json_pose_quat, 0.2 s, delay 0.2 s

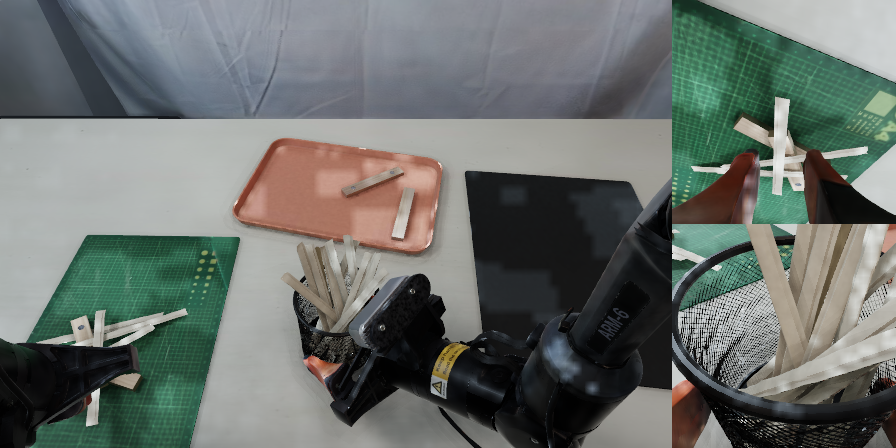R 253 -17 36, 57 69 -45, 77 -64 -1, 87. L 155 232 92, 33 11 -94, -32 95 0, 21. Camera -12 -14 483, 70 1 -72, 0 -100 -1
{"right": {"position": [0.253, -0.017, 0.036], "rotation": [0.228, -0.772, -0.358, -0.473], "gripper": 0.087}, "left": {"position": [0.155, 0.232, 0.092], "rotation": [0.173, -0.158, 0.972, 0.026], "gripper": 0.021}}

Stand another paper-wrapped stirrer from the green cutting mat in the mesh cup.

{"right": {"gripper": 0.078}, "left": {"position": [0.167, 0.242, 0.050], "rotation": [0.173, -0.166, 0.970, 0.030]}}
